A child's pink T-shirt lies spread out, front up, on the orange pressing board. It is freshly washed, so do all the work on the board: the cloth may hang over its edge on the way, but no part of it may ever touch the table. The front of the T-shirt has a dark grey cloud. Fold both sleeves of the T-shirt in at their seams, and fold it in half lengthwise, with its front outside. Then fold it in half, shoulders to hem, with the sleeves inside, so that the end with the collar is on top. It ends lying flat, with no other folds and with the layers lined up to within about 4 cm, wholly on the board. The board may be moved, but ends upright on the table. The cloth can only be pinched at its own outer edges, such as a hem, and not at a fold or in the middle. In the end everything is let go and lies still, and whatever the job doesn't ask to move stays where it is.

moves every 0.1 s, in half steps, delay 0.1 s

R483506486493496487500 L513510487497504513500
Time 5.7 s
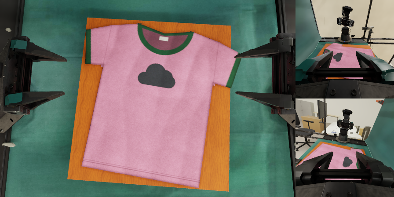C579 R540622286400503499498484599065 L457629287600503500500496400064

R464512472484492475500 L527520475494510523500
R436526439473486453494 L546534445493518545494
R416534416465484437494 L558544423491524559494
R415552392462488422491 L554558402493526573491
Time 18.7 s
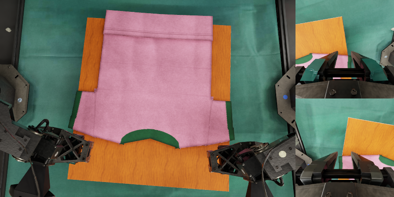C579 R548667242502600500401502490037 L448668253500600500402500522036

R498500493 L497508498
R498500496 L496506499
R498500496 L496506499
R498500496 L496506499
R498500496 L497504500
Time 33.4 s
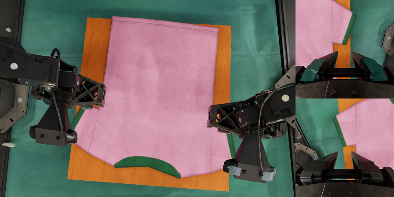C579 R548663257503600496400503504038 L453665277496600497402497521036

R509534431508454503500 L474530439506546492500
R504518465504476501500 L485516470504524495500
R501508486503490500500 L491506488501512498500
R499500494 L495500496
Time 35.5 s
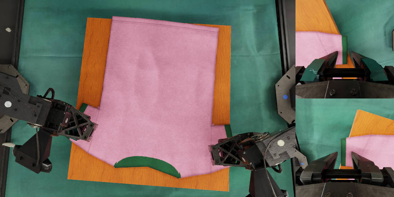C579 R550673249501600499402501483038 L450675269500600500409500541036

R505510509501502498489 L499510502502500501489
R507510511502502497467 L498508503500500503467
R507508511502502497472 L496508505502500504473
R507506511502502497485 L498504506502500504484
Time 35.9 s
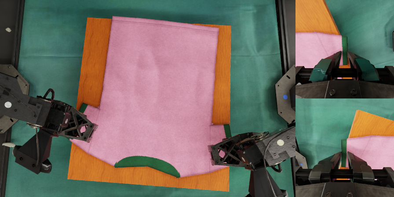C579 R550673249501600499402500483011 L450675269500600500409500542011

R506500512502502497490 L499500504500498503490
R504500511502502497490 L502474504491496505490
R503500510501502498490 L505452504478494508490
R501500508 L519424505470484512490
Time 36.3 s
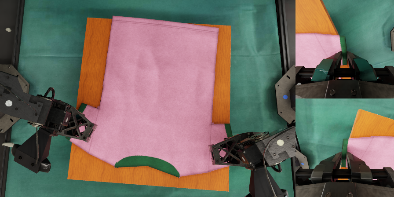C579 R551673249502600500402502483011 L449673269497600497409498542011

R499500507 L532408502465476516490
R501500508 L550410498471470518490
R501500508 L561422494478470521490
R499500507 L573448491488470529490
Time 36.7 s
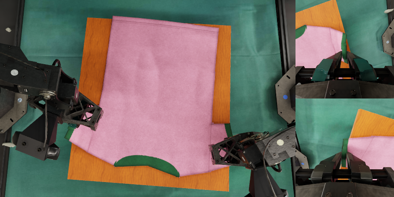C579 R551673249502600500401502483011 L455659269487597478404493528010

R501502506 L579468491496472535490
R502502504 L580496492503474535490
L579516493507476533490
L565530495511478529490
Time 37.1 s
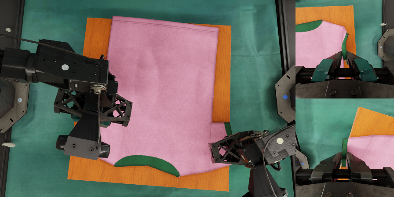C579 R551673250502600500401502484011 L467658267470592475405472511010

L549534496511482524490
R499478502488502499490 L532524498507486513514
R498454503477504500490 L521512496506492505509
R485428506466514498490 L517504495504496498516
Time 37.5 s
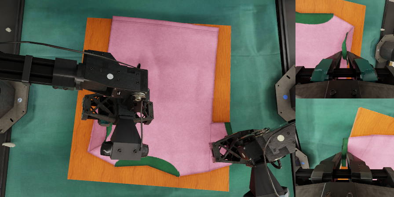C579 R551670251503600494401502483011 L473664267461589477408460500020

R475412503461522495490 L514496496502496497509
R455414505464530487490 L511478496498502496512
R442422505471530482490 L510462497494506495507
R429450506480528474490 L501442498492510494506
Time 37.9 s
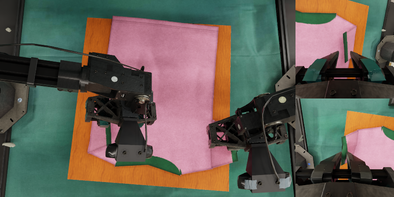C579 R545656253506596474400506499011 L474663267461589477408460501034

R422470505486526469490 L498428499489512491500
R421500507492526465490 L448424482499486489500
R424520506494524465490 L401424468510460487500
R438534505498522468490 L368436457520436488500
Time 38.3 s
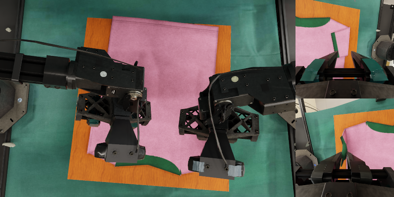C579 R532655255521592467405527514011 L466654265465590475408462493036

R450538502502520471490 L356450450524426489500
R467528497504514482514 L363464454527418488500
R478518495503508492510 L376476461530412488500
R485508496501504498516 L395486468533408488500
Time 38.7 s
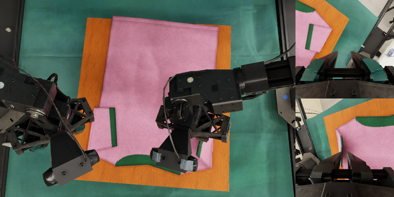C579 R526661256531589466411540523021 L441646256482596479425473440036

R488500496502504501509 L411490473531408489500
R489482494498498503512 L432494480529416489500
R491466495493494505507 L446496485529422489500
R497446495491490508506 L465498493522440492500
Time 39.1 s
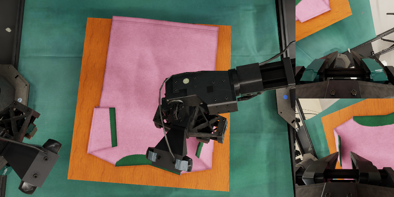C579 R525660256531589467411540523035 L426645251496600493471492405036

R501434493490488510500 L478498495518458494500
R452446516501488521500 L492500501511476496500
R402466540512490530500 L500500503505490497500
R369490560522494533500
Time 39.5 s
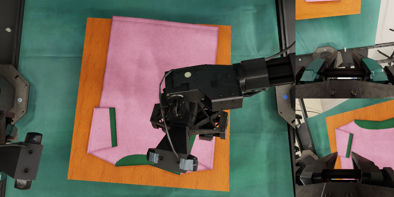C579 R518653258525592469406531517038 L423645250499600499488499401036

R361504566524496531500 L503498502
R361508563524494534500 L504498501
R361510563524494534500 L504498501
R362516562524494534496
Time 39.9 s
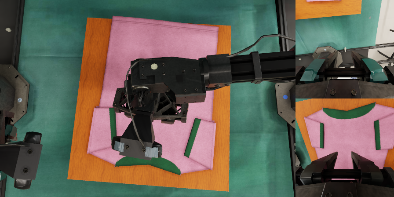C579 R495657270508598484402511516038 L423645251500600500489500401036

R364520563524494534500
R379530557521494532500
R393538548518496529500
R420528534513498523500
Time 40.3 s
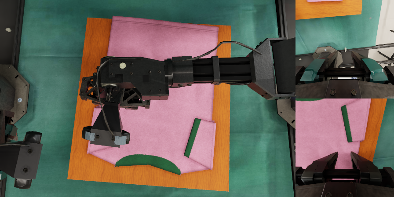C579 R474665280492600497401493513034 L423645251500600500489500401036

R440518524509498517500
R464500510506498512500
R480488502501498508500
R487480497499500507500
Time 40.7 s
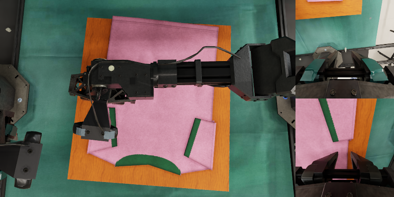C579 R468670283488599501401488511034 L423645251500600500489500401036

R488480499499500507500
R491480498
R491478498
R494482498
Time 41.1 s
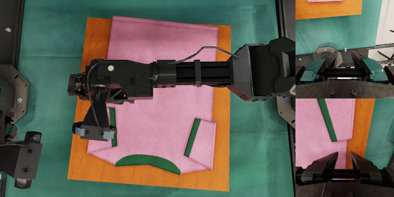C579 R467669283486599501402486511034 L423645251500600500489500401036

R497486498
R498488499
R498488499
R500490500
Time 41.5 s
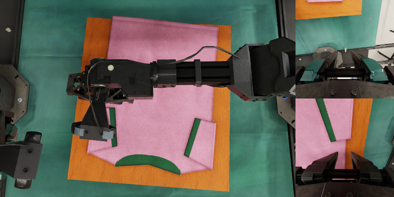C579 R466669283485599501402485511034 L423645251500600500489500401036

R500490500
R500492500
R500494500
hold
hold
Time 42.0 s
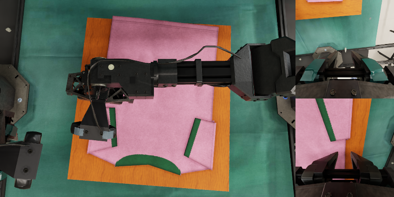C579 R466668283485599501402485511034 L423645251500600500489500401036

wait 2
R497514500500504500500
R494528501500510500500
R494536501501508498500
R500550500
R503550500
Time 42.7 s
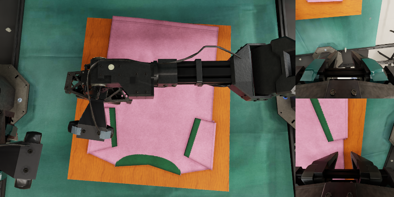C579 R465668284482598502403482514034 L423645251500600500489500401036

R506550499499500494500
R507544498501500493492
R505534497499500494492
R505528497499500494470
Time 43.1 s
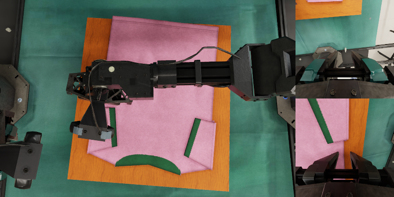C579 R465671284482598502403482514027 L423645251500600500489500401036

R506528499499502494473
R505522497499500494488
R505516497499500494490
R506490499500500497490
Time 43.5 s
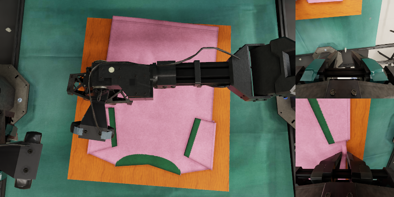C579 R465672284484599502402484515011 L423645251500600500489500401036

R504468498500500500490
R512428497501500506490
R521392496499500512490
R542366492500500520490
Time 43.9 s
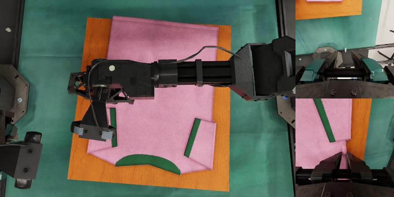C579 R467664284483599502403483515011 L423645251500600500489500401036

R561364490500500523490
R585378486502498527490
R599394481502496530490
R614422475504496531490
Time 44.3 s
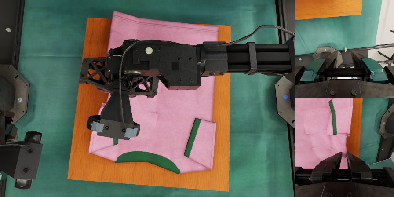C579 R481642283468595502406468514011 L423645251500600500489500401036

R625446474502498530490
R633476473502496530490
R637496475505496529490
R627532478505496529490
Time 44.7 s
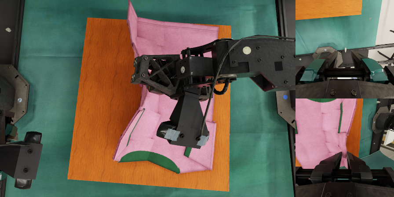C579 R501634280452588503413452513012 L423645251500600500489500401036

R617562478506496528490
R592588481504496524490
R572600483505494519490
R557598486506494515490
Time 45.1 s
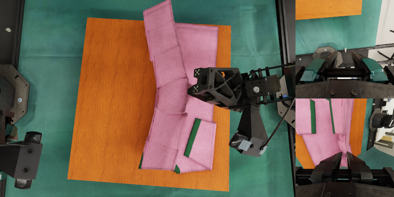C579 R523643277435576505425435512011 L423645251500600500489500401036

R551590487507494513490
R557578486506494512490
R564572484507494511490
R558560485508492506490 L525506497500504500500
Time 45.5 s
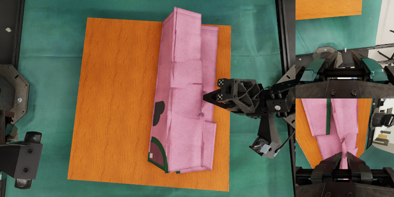C579 R533655277427568506433427513011 L423645251500600500489500401036

R552550485510492503490 L551512494
R530536491508494499490 L596522491500506500500
R513528493507494495490 L628530489500508500500
R504522498505496494519 L651536486500510500500
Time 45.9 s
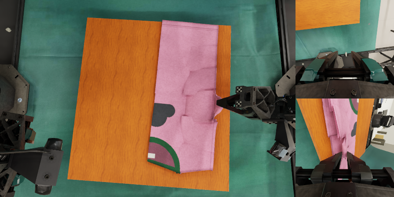C579 R540659275424565506436424509011 L437648248499600500484500401036

R503520500503498492519 L659540485498510499500
R506510499505498494522 L659542485498512499500
R508502499503500492510 L659540485498512499500
R519482492502500494505 L659540485498510499500
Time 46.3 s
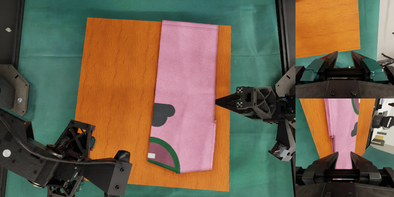C579 R541659275425566506434425508037 L466657246499600501475500403036

R525464481 L659540485498510499500
R542436459501500493513 L651536486498510499500
R559414445500500487513 L641532489498510499500
R571424429500500480522 L607520493497508498500
